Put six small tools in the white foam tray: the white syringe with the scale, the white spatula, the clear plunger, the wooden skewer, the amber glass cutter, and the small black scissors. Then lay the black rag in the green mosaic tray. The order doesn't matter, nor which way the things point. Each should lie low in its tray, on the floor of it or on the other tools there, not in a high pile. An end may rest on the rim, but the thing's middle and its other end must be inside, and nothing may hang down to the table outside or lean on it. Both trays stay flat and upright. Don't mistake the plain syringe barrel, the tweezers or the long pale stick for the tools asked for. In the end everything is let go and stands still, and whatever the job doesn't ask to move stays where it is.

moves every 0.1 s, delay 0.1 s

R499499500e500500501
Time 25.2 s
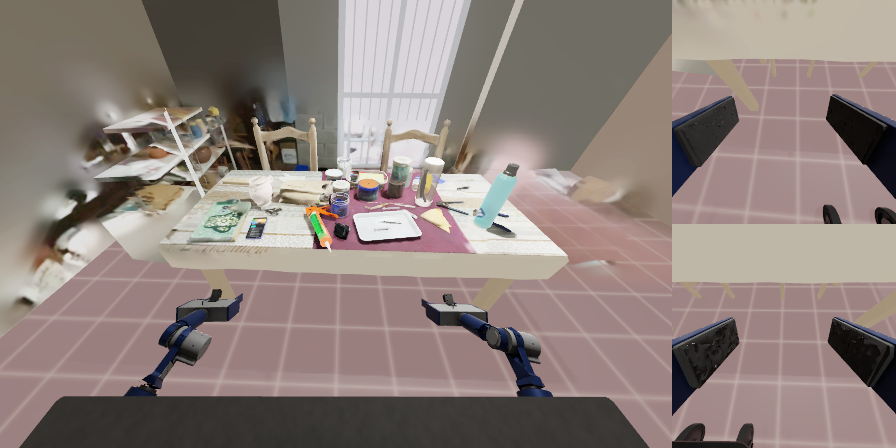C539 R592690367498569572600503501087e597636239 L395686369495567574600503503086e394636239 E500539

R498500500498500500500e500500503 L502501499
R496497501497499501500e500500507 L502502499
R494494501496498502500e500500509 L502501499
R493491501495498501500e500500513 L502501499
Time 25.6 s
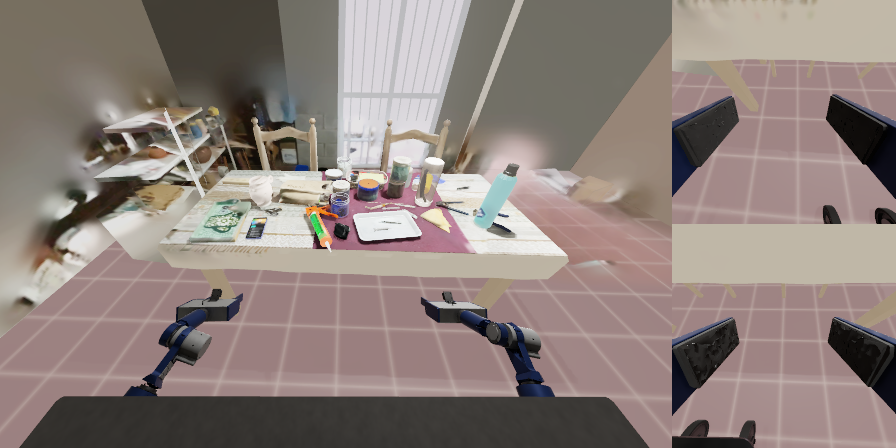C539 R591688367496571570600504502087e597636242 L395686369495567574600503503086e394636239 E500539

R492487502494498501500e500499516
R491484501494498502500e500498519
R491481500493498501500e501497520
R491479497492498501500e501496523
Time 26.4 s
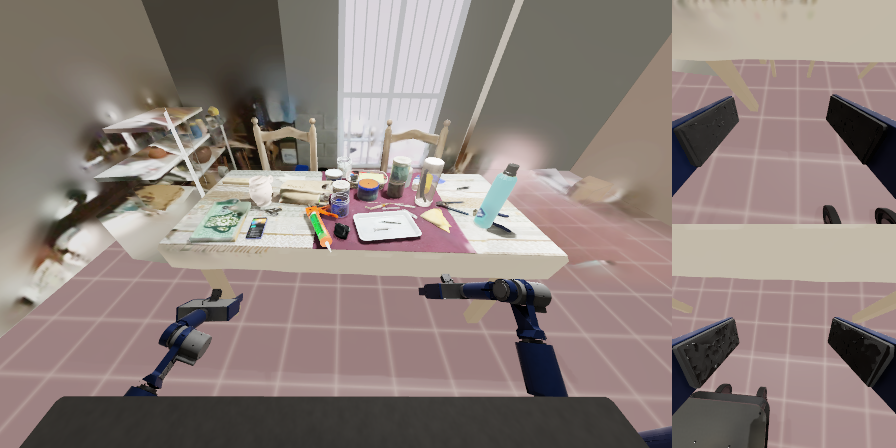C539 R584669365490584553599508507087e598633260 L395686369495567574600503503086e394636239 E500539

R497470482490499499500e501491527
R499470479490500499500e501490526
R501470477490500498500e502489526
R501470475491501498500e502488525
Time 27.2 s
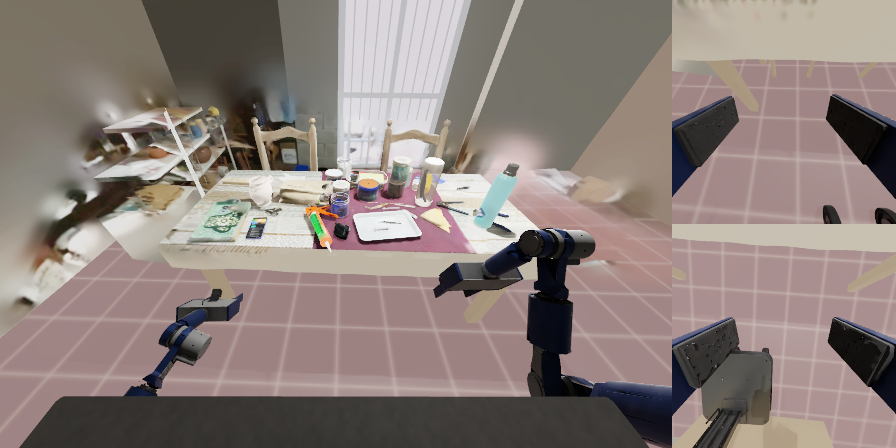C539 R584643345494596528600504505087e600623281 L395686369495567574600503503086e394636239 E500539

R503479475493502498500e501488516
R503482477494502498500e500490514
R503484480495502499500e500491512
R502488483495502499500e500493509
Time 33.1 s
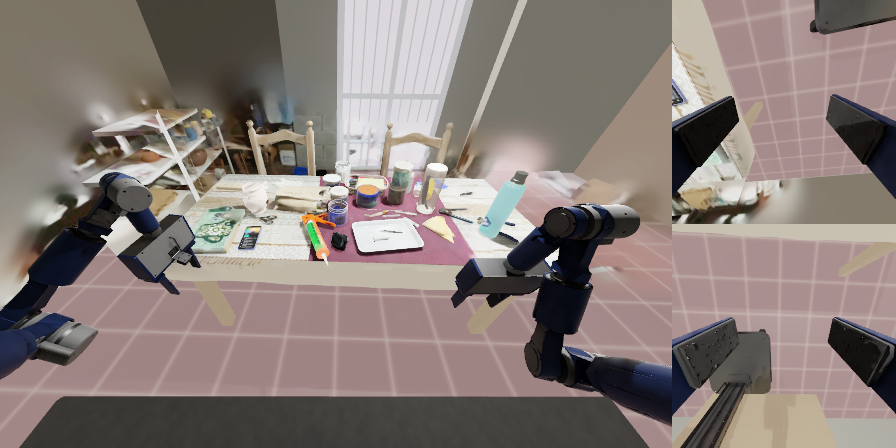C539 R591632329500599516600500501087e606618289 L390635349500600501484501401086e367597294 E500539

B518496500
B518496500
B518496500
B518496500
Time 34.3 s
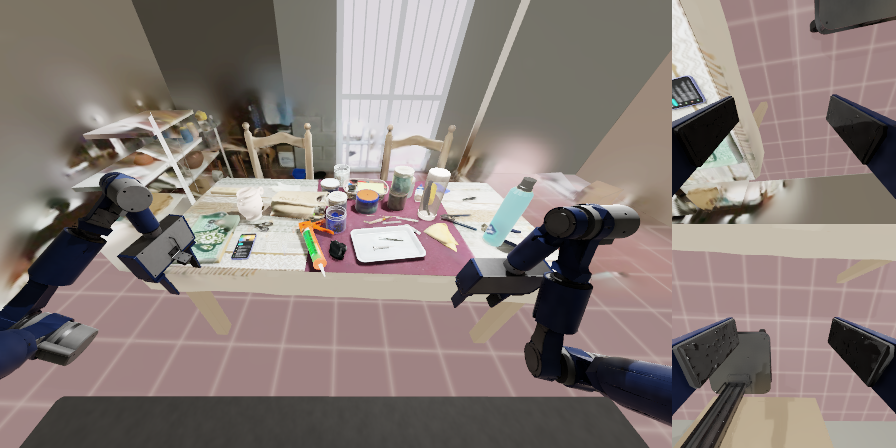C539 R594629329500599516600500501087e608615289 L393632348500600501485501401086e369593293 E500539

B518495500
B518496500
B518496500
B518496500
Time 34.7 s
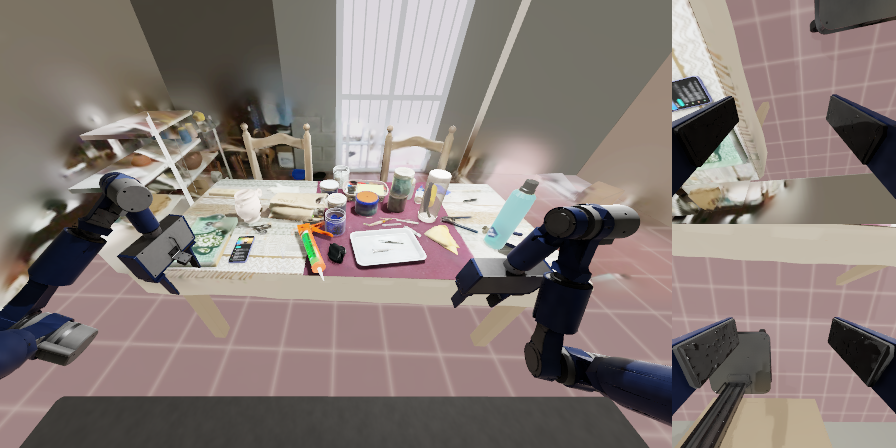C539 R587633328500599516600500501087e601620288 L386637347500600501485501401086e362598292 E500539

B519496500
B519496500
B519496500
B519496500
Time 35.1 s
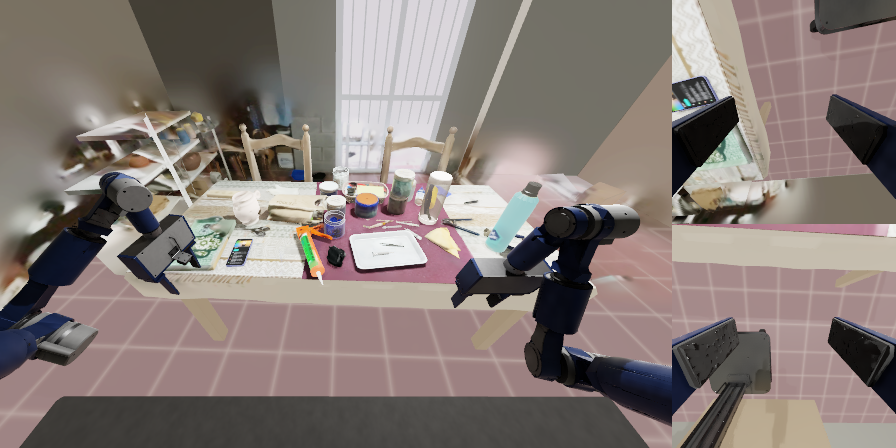C539 R594630328500599516600500500087e607616288 L393633350500600501483501401086e369595296 E500539

B518496500
B518496500
B518496500
B518496500
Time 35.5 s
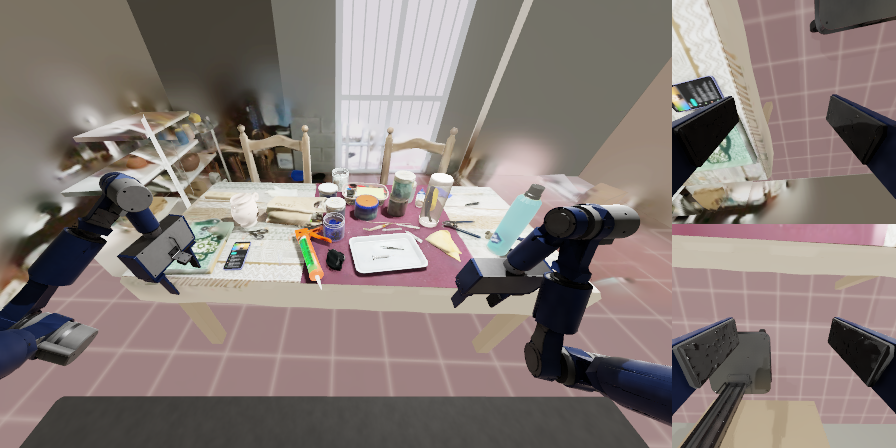C539 R591632329500599516600500501087e606618289 L391635349500600501484501401086e367596294 E500539

B518496500
B518496500
B518496500
B519496500
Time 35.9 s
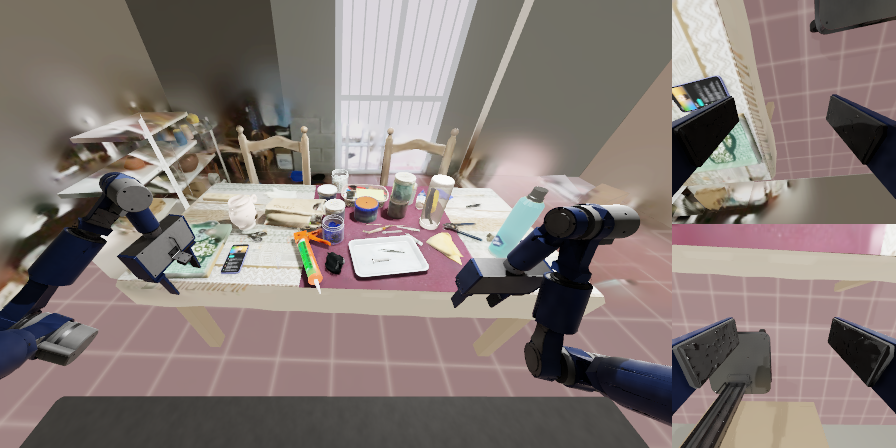C539 R592630329500599516600500501087e606616289 L391633349500600501484501401086e367595295 E500539

B519496500
B519495500
B519495500
B518495500
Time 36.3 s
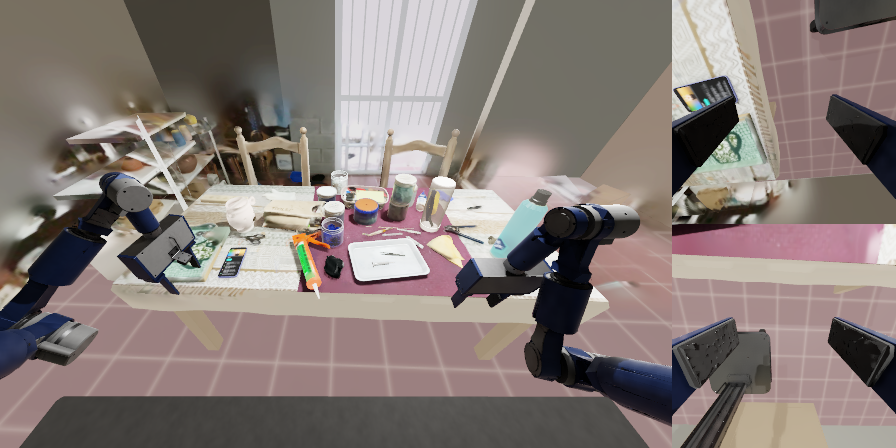C539 R592627327500599516600500501087e606614287 L391631347500600501484501401086e367592292 E500539

B518496500
B518496500
B518496500
B518496500
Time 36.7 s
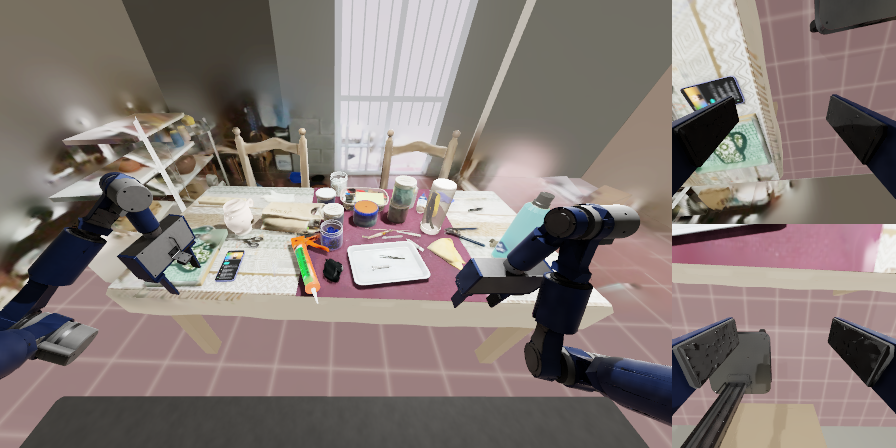C539 R590630330500599516600500501087e604616290 L389633349500600501484501401086e365594295 E500539

B519496500
B519496500
B519496500
B518496500
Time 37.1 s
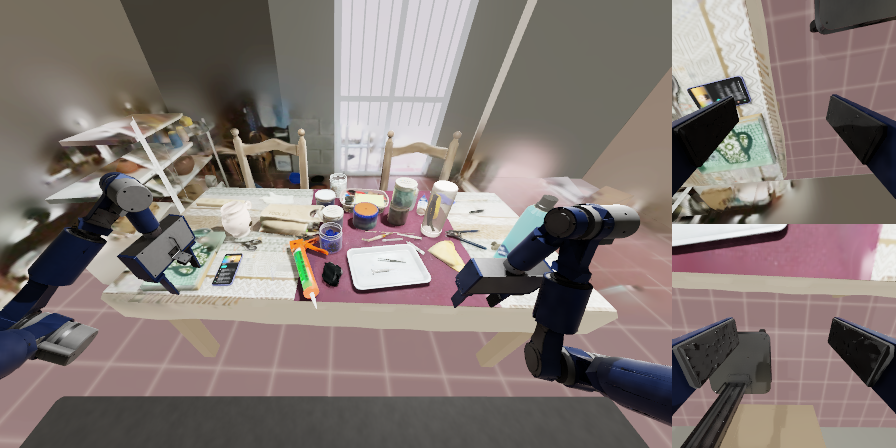C539 R588632332500599516600500501087e602618292 L387636351500600501485501401086e363597296 E500539

B518496500
B518496500
B518496500
B519496500
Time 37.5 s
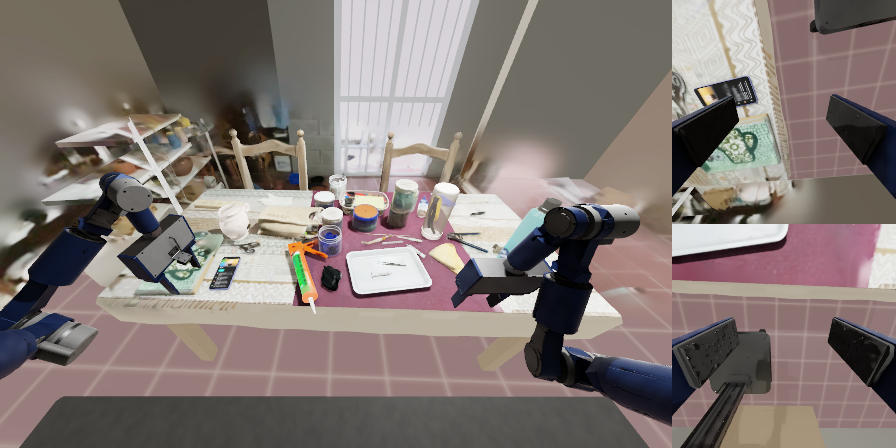C539 R594628327500599516600500501087e608615287 L393632347500600501484501401086e369593292 E500539

B519496500
B519495500
B518495500
B518495500
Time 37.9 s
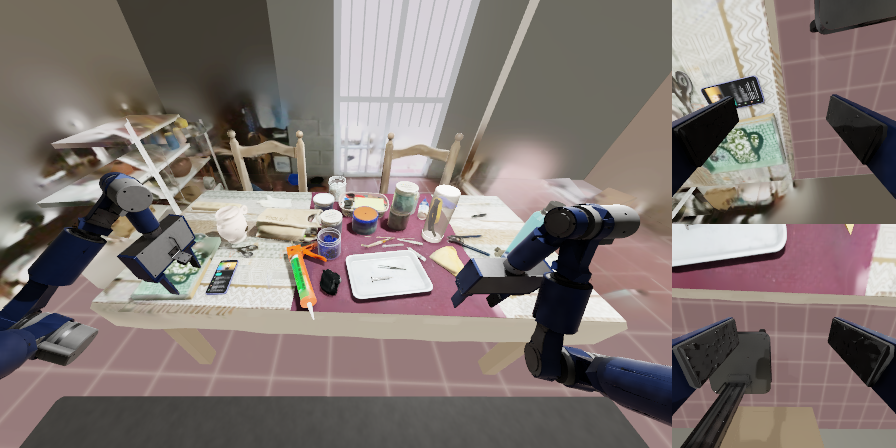C539 R589630330500599516600500501087e603616290 L388633349500600501484501401086e364594295 E500539

B518496500
B518496500
B519496500
B519496500
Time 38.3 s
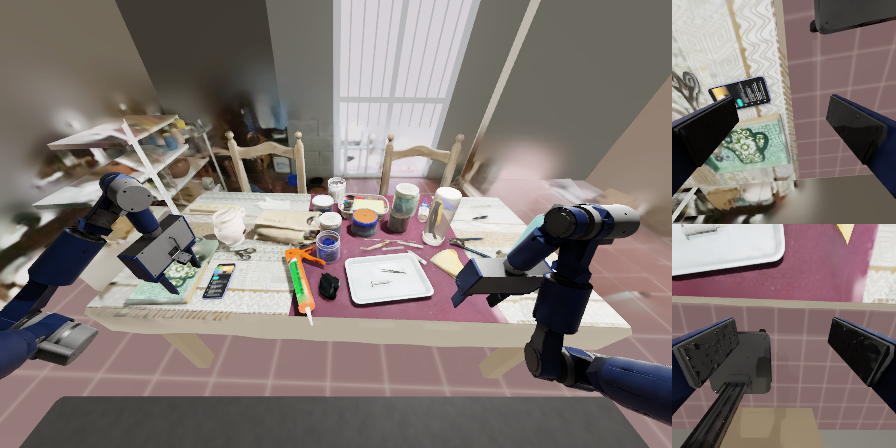C539 R595634328500599516600500500087e609620288 L394637349500600501484501401086e370598294 E500539

B519496500
B518496500
B518496500
B518496500
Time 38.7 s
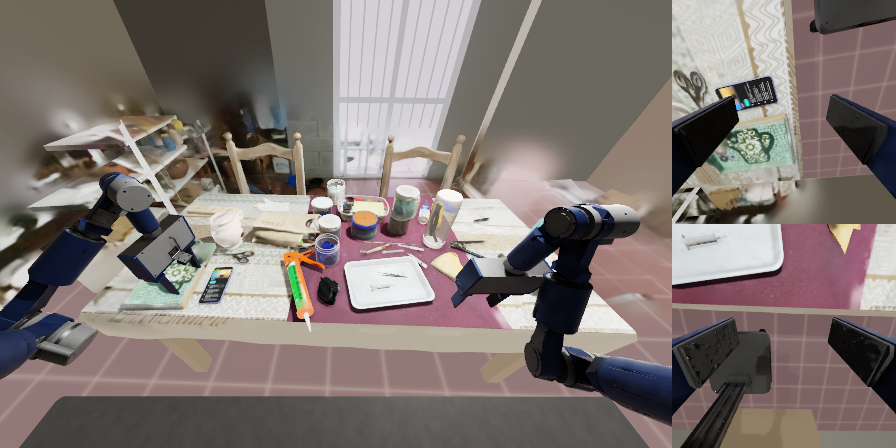C539 R595632333500599516600500501087e609619293 L394636351500600501485501401086e370597297 E500539

B518496500
B518496500
B518496500
B518496500
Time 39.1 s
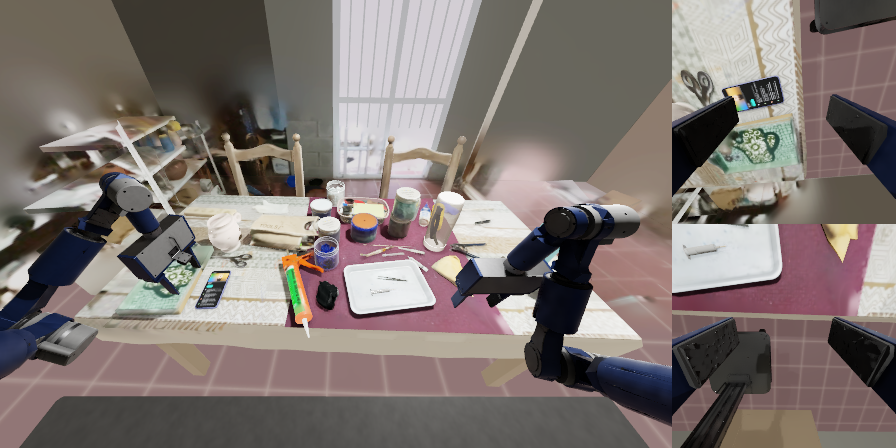C539 R589628329500599516600500501087e604615289 L388632348500600501484501401086e365593294 E500539

B519496500
B519496500
B519496500
B519495500
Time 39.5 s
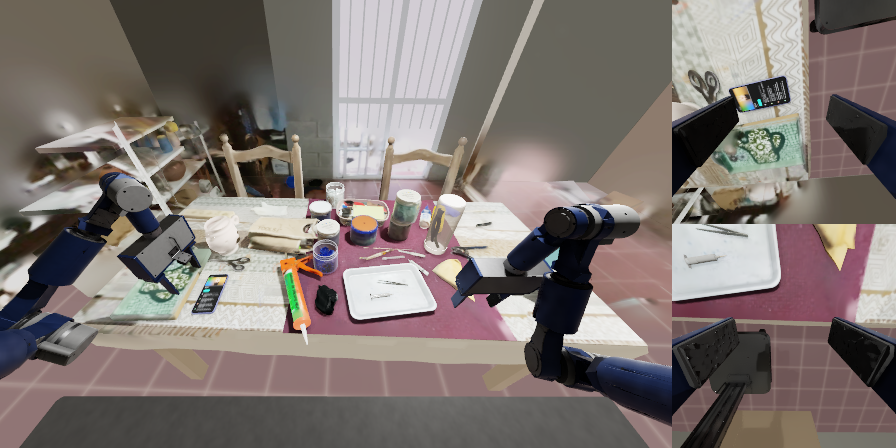C539 R593629330500599516600500501087e607616290 L392633350500600501484501401086e368594296 E500539

B518495500
B518495500
B518496500
B518496500
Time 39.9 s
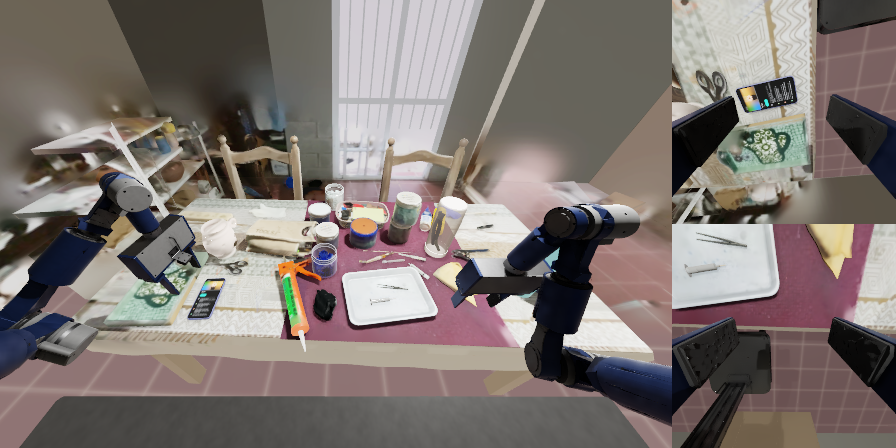C540 R591631327500599516600500500087e605617287 L390634349500600501483501401086e366596295 E500539

B518496500
B519496500
B519496500
B519496500
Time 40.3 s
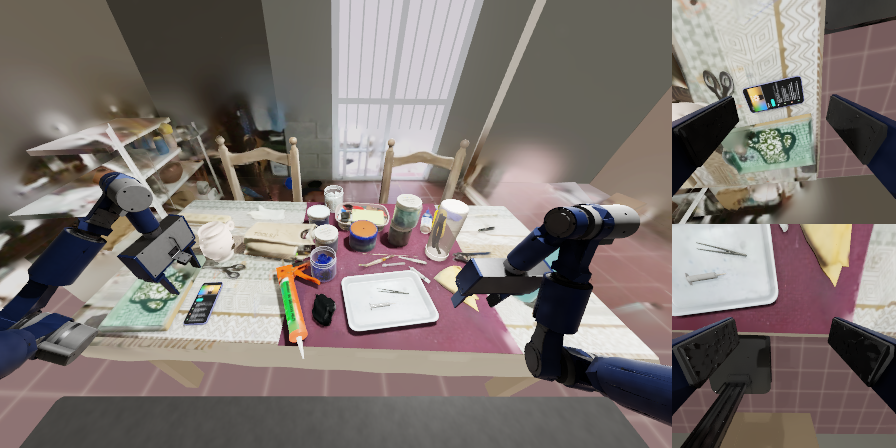C540 R593633324500599516600500500087e607619284 L392636345500600501484501401086e368597290 E500539

B518496500
B518496500
B518496500
B518496500
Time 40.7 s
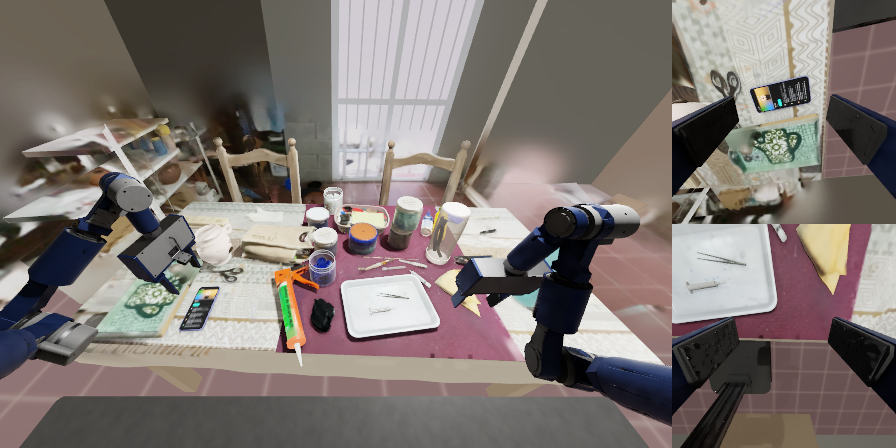C539 R592631330500599516600500502087e606617290 L391634348500600501485501401086e367596293 E500539

B519496500
B519496500
B519496500
B518495500
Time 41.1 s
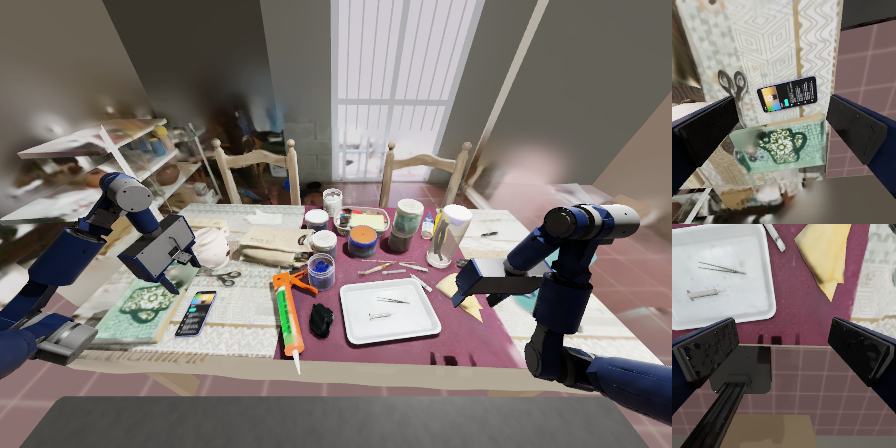C539 R597634326500599516600500502087e611620286 L395637344500600501485501401086e372598289 E500539

B518495500
B518495500
B518496500
B519496500
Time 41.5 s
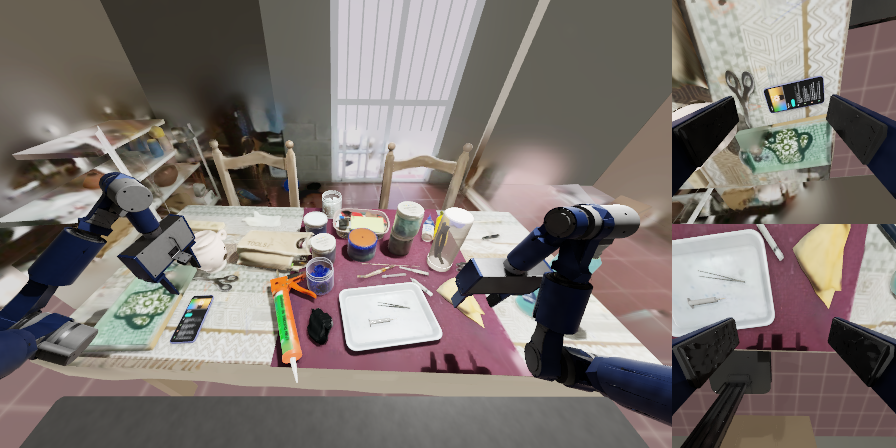C539 R589630327500599516600500500087e603616287 L389633347500600501484501401086e365594293 E500539

B519496500
B519496500
B518496500
B518496500
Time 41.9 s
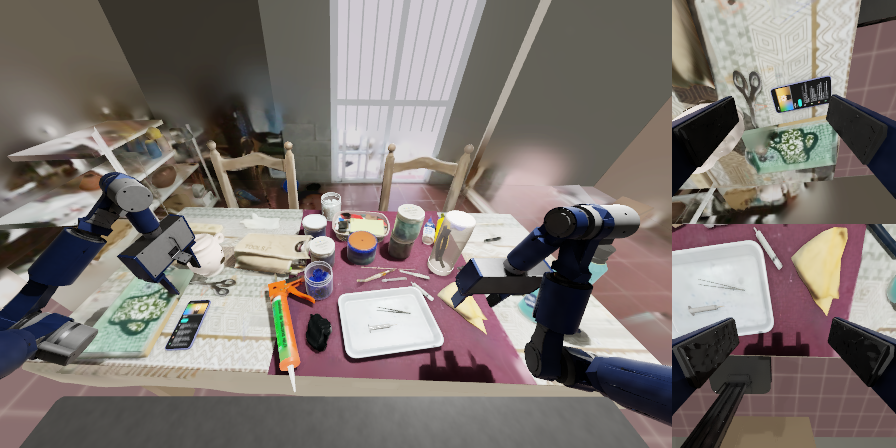C539 R592630328500599516600500501087e606616288 L391633348500600501484501401086e367594293 E500539

B518496500
B518496500
B518496500
B518496500
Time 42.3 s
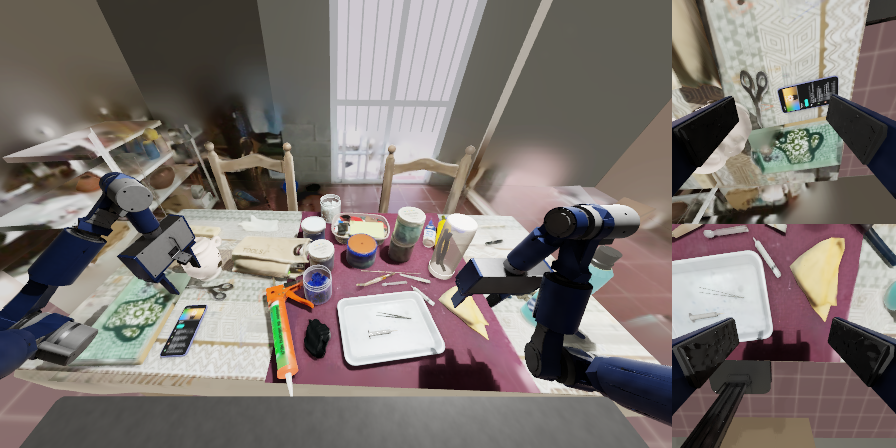C540 R589632328500599516600500501087e604618288 L388635346500600501485501401086e365597292 E500539

B518496500
B519496500
B519496500
B519496500
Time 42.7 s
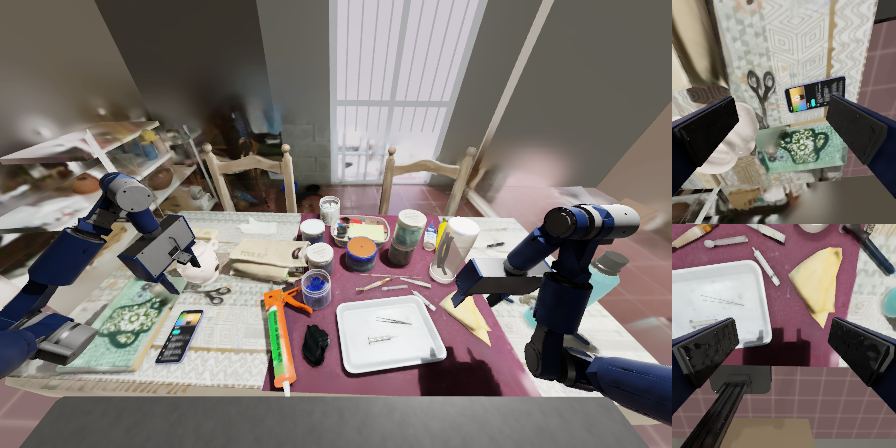C539 R590632327500599516600500501087e604618287 L389636347500600501484501401086e365597293 E500539

B519495500
B518495500
B518495500
B518496500
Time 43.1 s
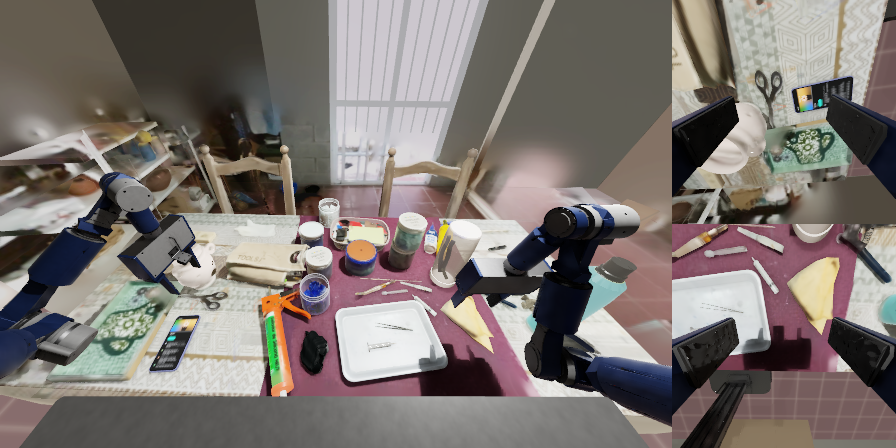C539 R592631329500599516600500503087e607617290 L390635345500600501486501401086e368596290 E500539

B518496500
B518496500
B519496500
B519496500
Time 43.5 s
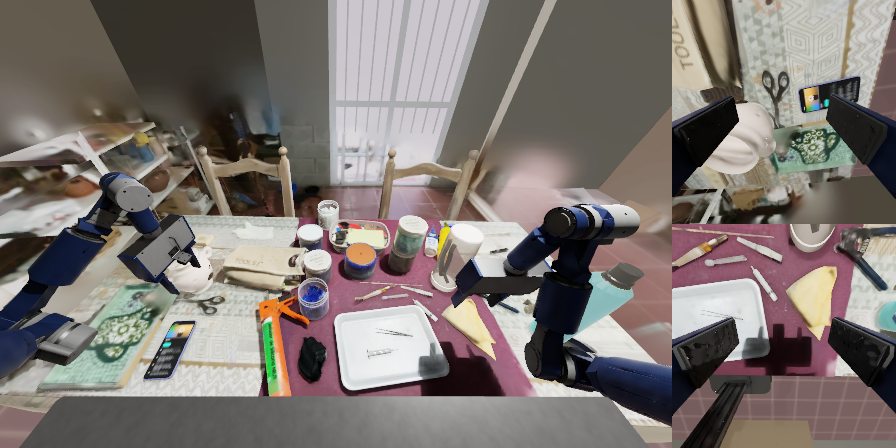C539 R590632327500599516600500502087e605619287 L389636344500600501485501401086e366597290 E500539

B519496500
B514497500
B508497500
hold
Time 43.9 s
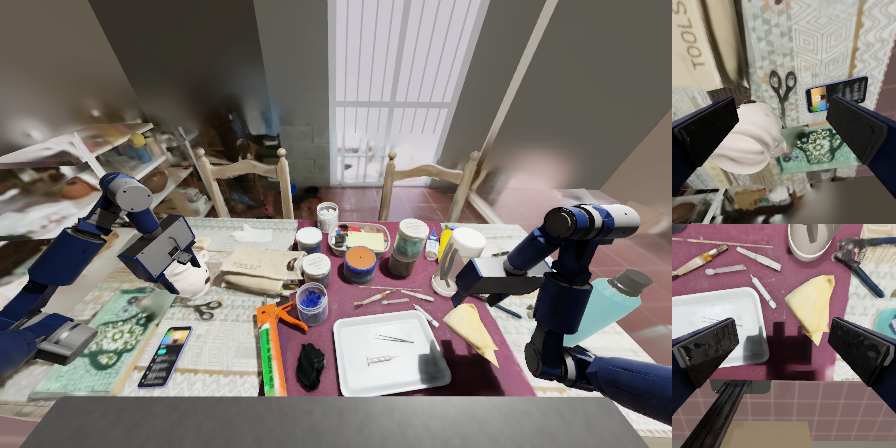C539 R591631327500599516600500500087e605618286 L390635349500600501483501401086e366596295 E500539

hold
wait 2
R499505502499498500500e500501499
R497517509497491499500e499504495
R493532516496482499500e499509490
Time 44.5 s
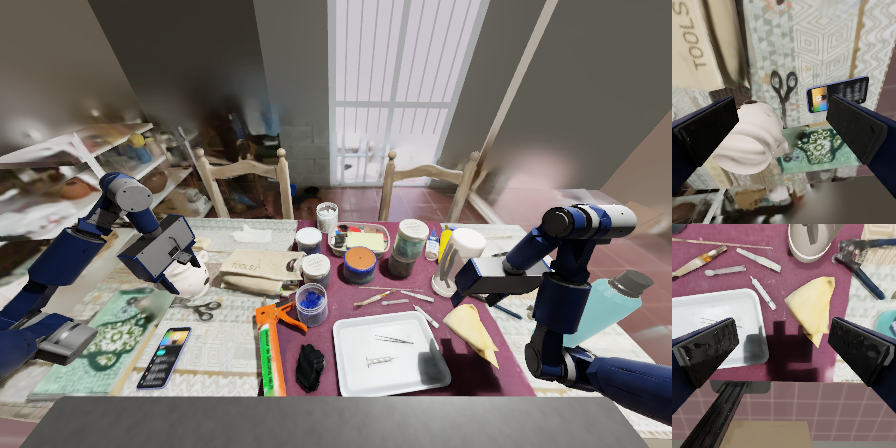C539 R591633328500599515600500503087e605618285 L390635349500600501483501401086e366596295 E500539

R489547518495477499500e498512485
R487559515494475498500e498513482
R487565510494474498500e498513481
R488563505495476499500e498511482
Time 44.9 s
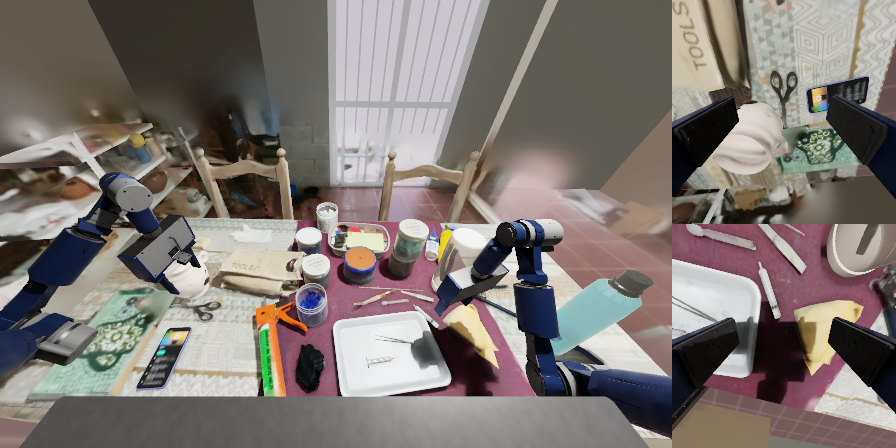C539 R586654335499600507593499538087e604623280 L390635349500600501483501401086e366596295 E500539

R490553499496481499500e499509486
R494532498498489499500e500505491
R498513498499496500500e500502497
R500503499
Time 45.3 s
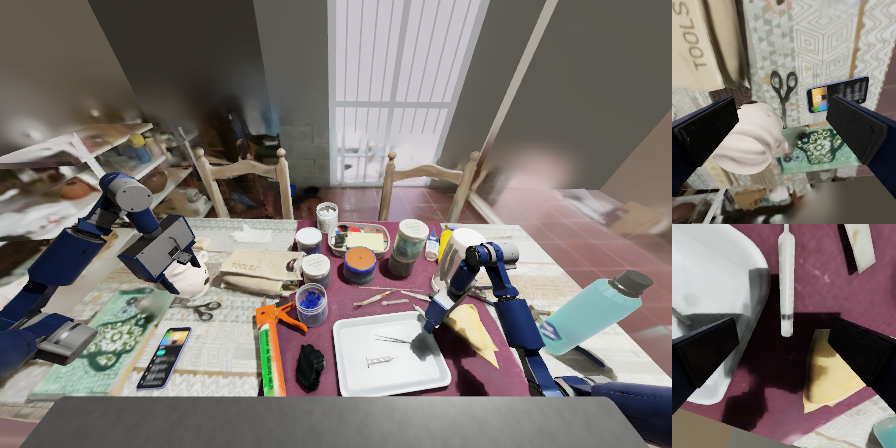C539 R583673335499600500581500559087e604626274 L390635349500600501483501401086e366596294 E500539

hold
hold
hold
R500500500500500500460
R500500500500500500460
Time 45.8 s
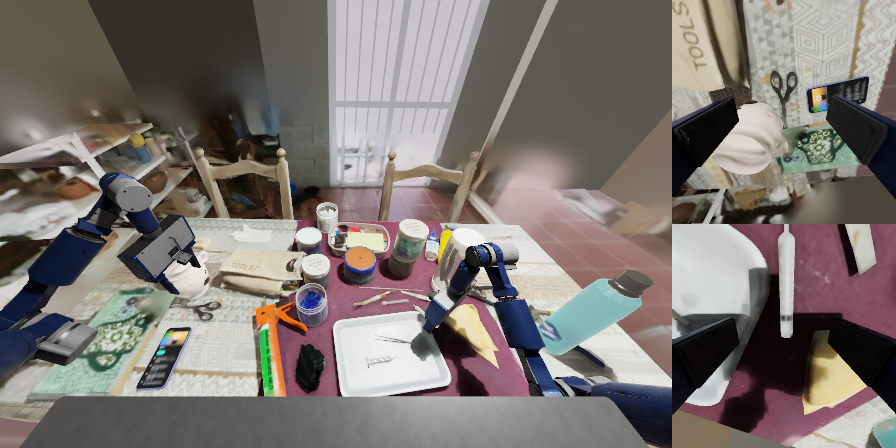C539 R583673335499600501581500559064e604626274 L390635349500600501483501401086e366596294 E500539

R500500500500500500462
R500500500500500500474
R500500500500500500490
hold
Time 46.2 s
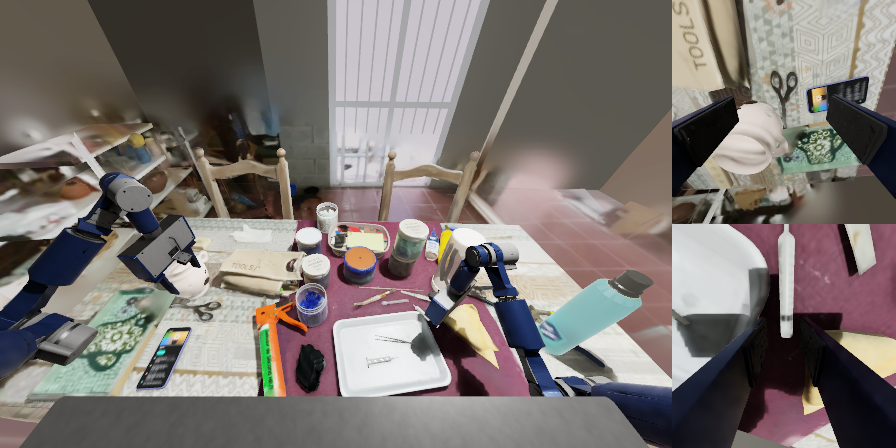C539 R583673335499600501581500559029e604626274 L390635349500600501483501401086e366596294 E500539

hold
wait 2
R500503500
R500505500
R501505500
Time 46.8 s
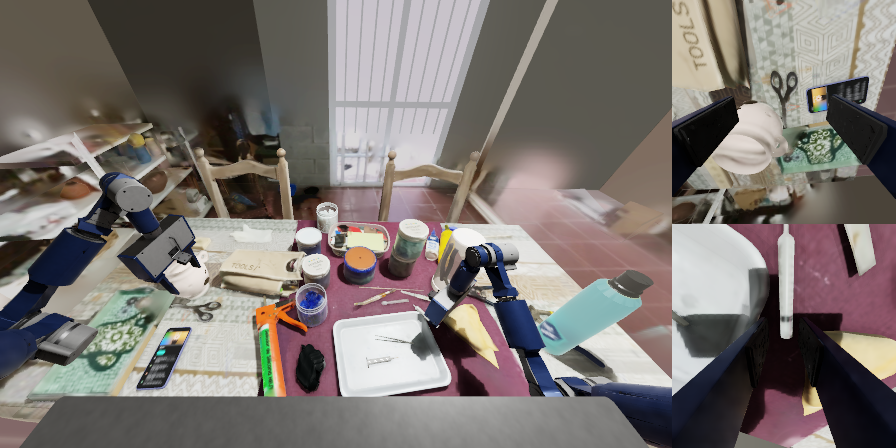C539 R583674335499600501581500559027e604626274 L390635349500600501483501401086e366596294 E500539

R501505500
R500505500
R500504500
R501504500
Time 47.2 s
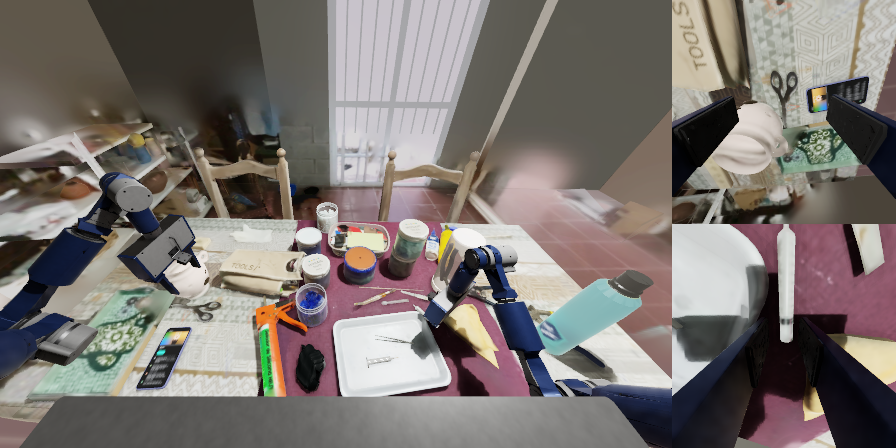C539 R583676335499600501581500559027e604627273 L390635349500600501483501401086e366596294 E500539

R501504500
R500504500
R500504500
R500504500
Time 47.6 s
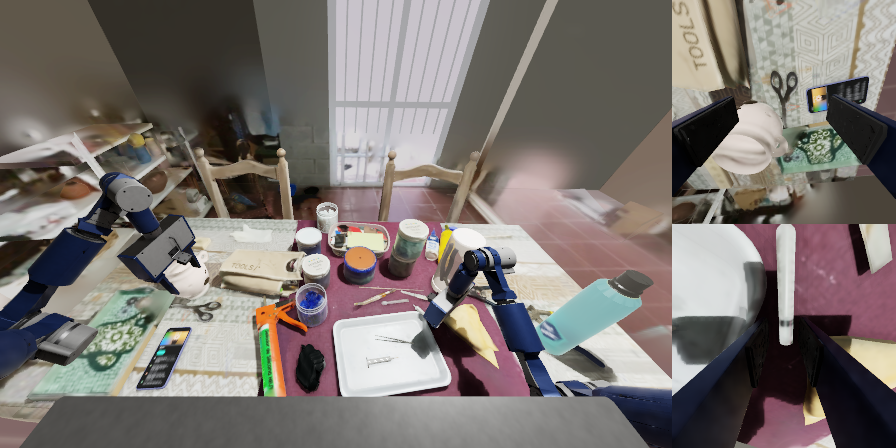C539 R583677335499600501581500559027e604627272 L390635349500600501483501401086e366596294 E500539

R501504500
R501504500
R500504499
R500503499
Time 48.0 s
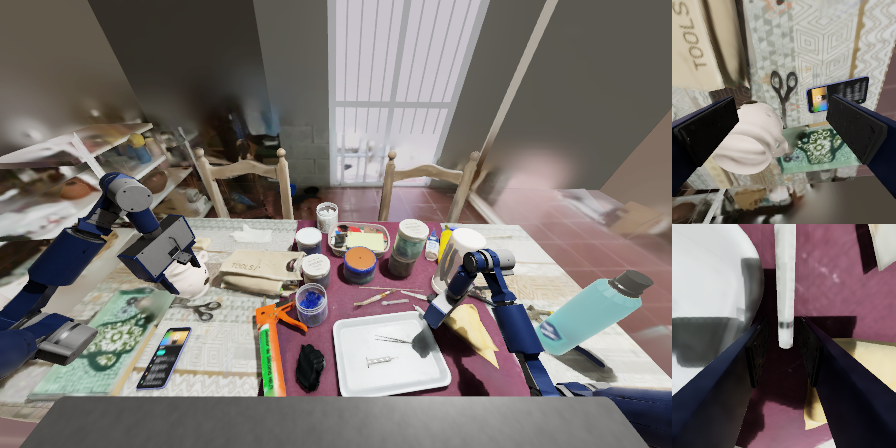C539 R583679335499600501581500559027e604627272 L390635349500600501483501401086e366596294 E500539

hold
hold
hold
hold
R500500500500500500474
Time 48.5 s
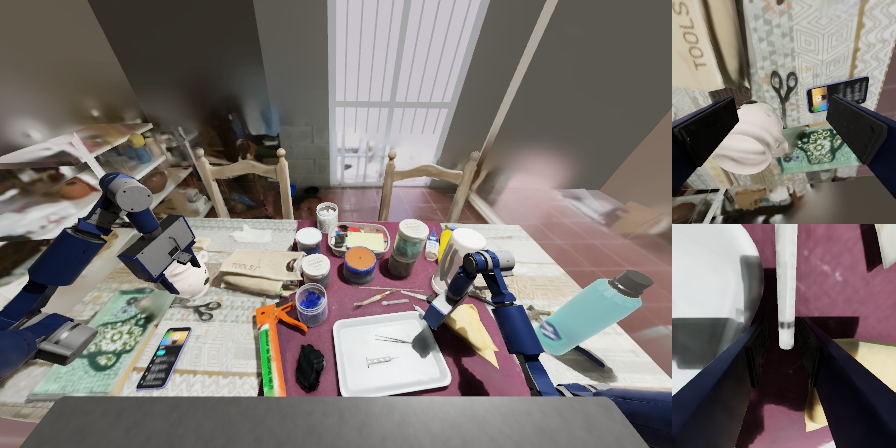C539 R583679335499600501581500559027e604627271 L390635349500600501483501401086e366596294 E500539

R500500500500500500474
R500500500500500500489
R500500500500500500489
R500500500500500500489
R500494500
R500488500
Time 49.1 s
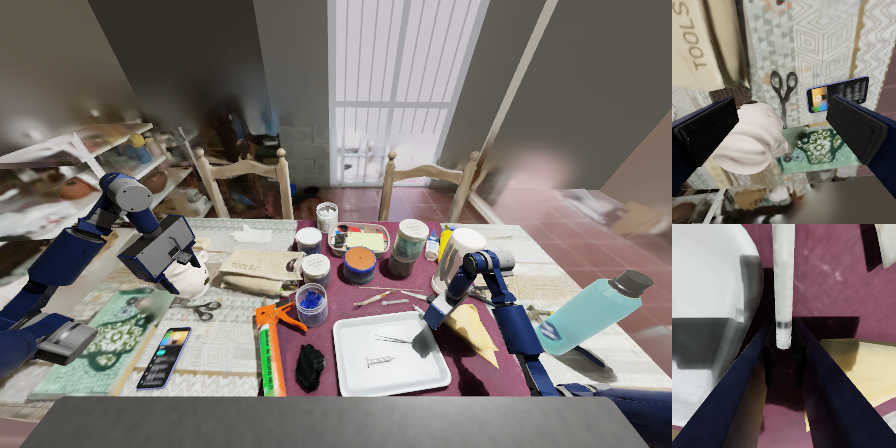C539 R583679335499600501581501559012e604627272 L390635349500600501483501401086e366596294 E500539

R500486501
R500487501
R500490500
R500495500
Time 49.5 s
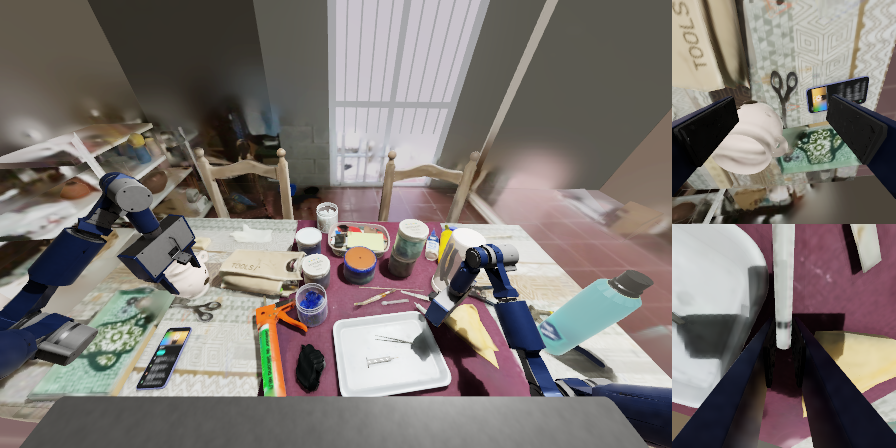C539 R583674335499600501580501559012e604626273 L390635349500600501483501401086e366596294 E500539

hold
hold
hold
R496499498500494499490e503499500
R486497494502476499490e511497500
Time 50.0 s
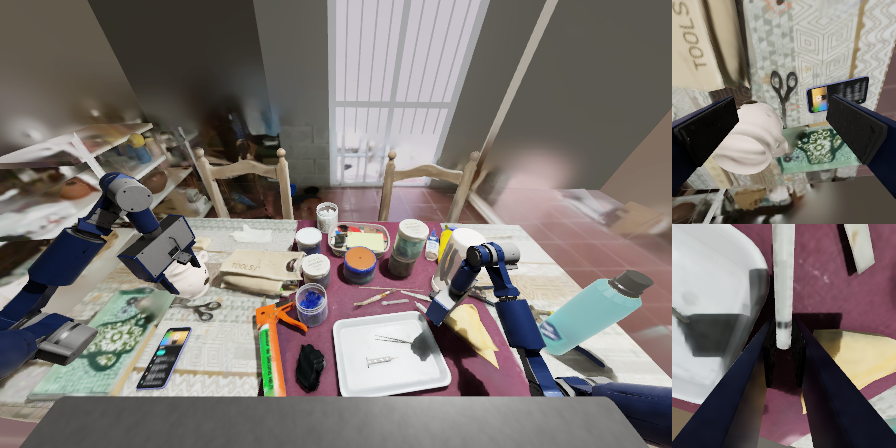C539 R583673335499600501580500561012e605626274 L390635349500600501483501401086e366596294 E500539

R475497484503457499490e521496498
R470500470502447498490e527493497
R471504457499445499490e528492497
R480506454497453499490e525492497
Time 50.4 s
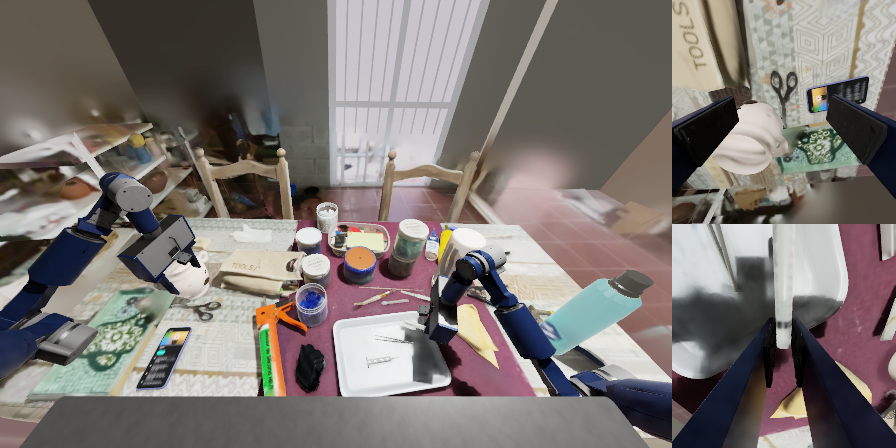C539 R572672325500600503526497597012e612624273 L390635349500600501483501401086e366596295 E500539

R490505467497470500490e516494498
R497502486498489500490e506498499
R499500498
hold
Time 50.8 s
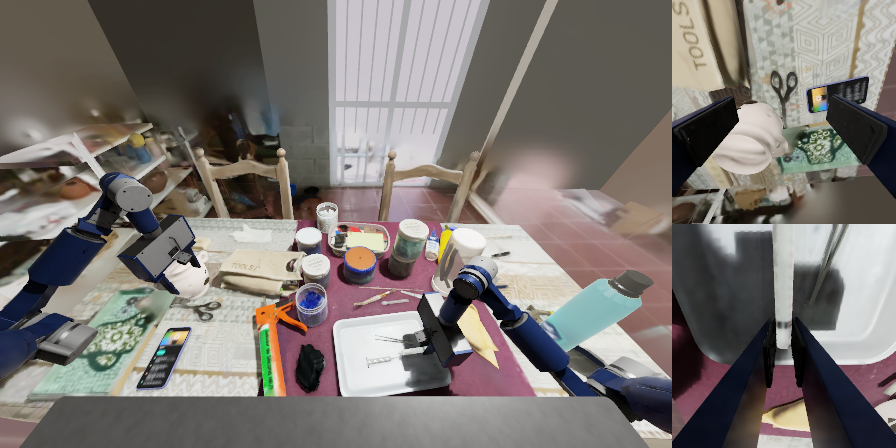C539 R568674314499600499488501599012e619622272 L390635349500600501483501401086e366596295 E500539

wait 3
R500503500
R500504500
R500504500
R500504500
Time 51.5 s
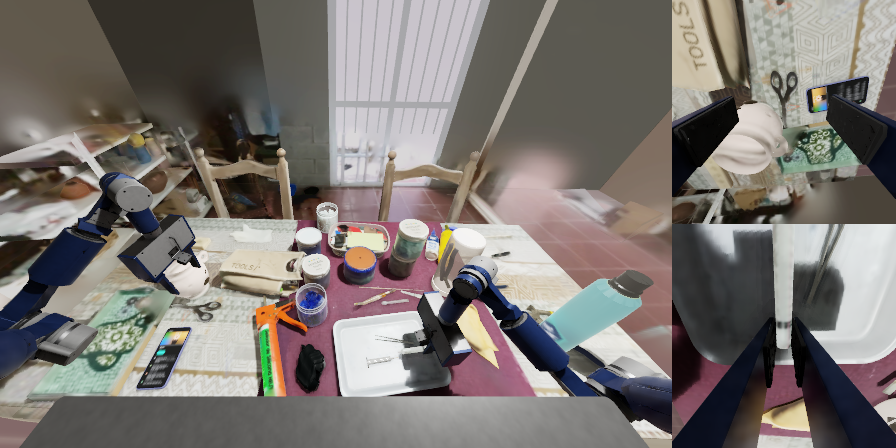C539 R568675315499600500489500599012e619622272 L390635349500600501483501401086e366596295 E500539

R500504500
R500504500
R500504500
R500504500
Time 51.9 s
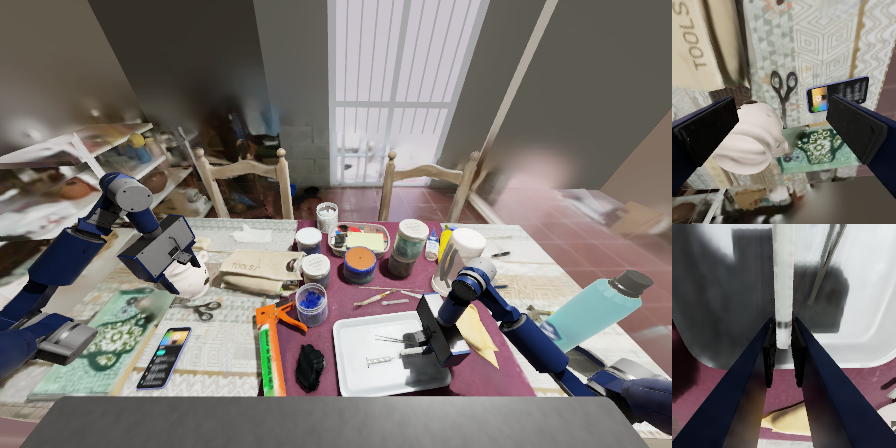C539 R568676315499600500489500599012e619622272 L390635349500600501483501401086e366596295 E500539

R500504500
R500504500
R500504500
R500504500
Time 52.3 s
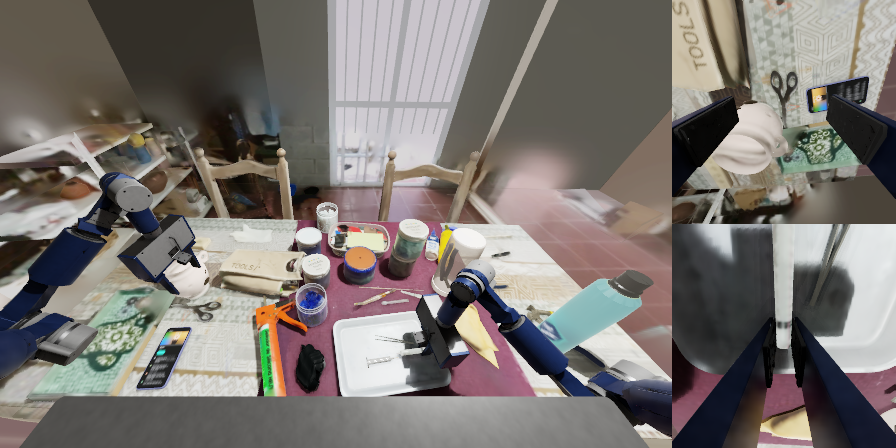C539 R567677315499600500489500599012e619622271 L390635349500600501483501401086e366596295 E500539

R500502500
hold
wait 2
R500501500500500500514
R500501500500500500511
